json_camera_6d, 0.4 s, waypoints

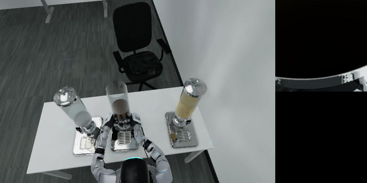R -102 229 1236, -77 25 59, 21 -77 60, 53, tips 11 98 172, 8 171 178, -1 112 105, -22 117 102, -41 127 102. L -117 210 1206, 93 -2 37, -26 -77 59, 53, tips 14 101 165, 19 176 178, 17 112 102, 38 117 97, 57 126 94. Camera 1242, -3 -56 -83
{"right": {"position": [-0.102, 0.229, 1.236], "rotation": [-0.603, -0.588, -0.538, 0.212, -0.769, 0.603], "gripper": 0.053, "thumb": [0.011, 0.098, 0.172], "index": [0.008, 0.171, 0.178], "middle": [-0.001, 0.112, 0.105], "ring": [-0.022, 0.117, 0.102], "little": [-0.041, 0.127, 0.102]}, "left": {"position": [-0.117, 0.210, 1.206], "rotation": [-0.275, 0.641, 0.717, -0.256, -0.767, 0.588], "gripper": 0.053, "thumb": [0.014, 0.101, 0.165], "index": [0.019, 0.176, 0.178], "middle": [0.017, 0.112, 0.102], "ring": [0.038, 0.117, 0.097], "little": [0.057, 0.126, 0.094]}}

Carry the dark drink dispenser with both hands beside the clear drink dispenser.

{"right": {"position": [-0.100, 0.212, 1.236], "rotation": [-0.614, -0.514, -0.599, 0.223, -0.841, 0.493], "gripper": 0.029, "thumb": [0.012, 0.097, 0.173], "index": [0.008, 0.171, 0.178], "middle": [-0.001, 0.112, 0.105], "ring": [-0.022, 0.117, 0.102], "little": [-0.041, 0.127, 0.102]}, "left": {"position": [-0.122, 0.189, 1.197], "rotation": [-0.256, 0.539, 0.802, -0.281, -0.836, 0.471], "gripper": 0.029, "thumb": [0.013, 0.101, 0.166], "index": [0.019, 0.175, 0.178], "middle": [0.017, 0.112, 0.102], "ring": [0.038, 0.117, 0.097], "little": [0.057, 0.126, 0.094]}}
